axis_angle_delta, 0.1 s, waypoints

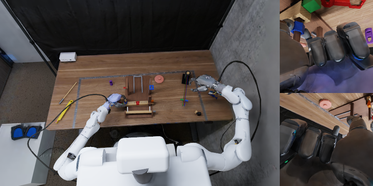R 491 -370 273, 15 39 -91, -95 -21 -25, 25, tips -60 -149 236, -57 -180 235, -27 -148 136, -6 -149 133, 15 -156 127. L 489 99 67, 4 -49 -87, 100 6 2, 21, tips -52 157 227, -52 187 228, -23 156 128, -5 159 123, 14 165 116. Camera -113 17 1304, 48 -2 -87, -4 -100 0

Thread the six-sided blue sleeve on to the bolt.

right position: 0.0 0.0 -0.1; rotation: 0.52 0.84 -0.18 0.3; gripper: 2.6; thumb: 0.0 -0.1 0.0; index: 0.0 0.1 0.0; middle: 0.0 0.0 0.0
left position: 0.0 0.0 -0.6; rotation: -0.80 0.59 -0.15 0.1; gripper: 0.0; index: 0.0 0.0 0.0; ring: 0.0 0.0 0.0
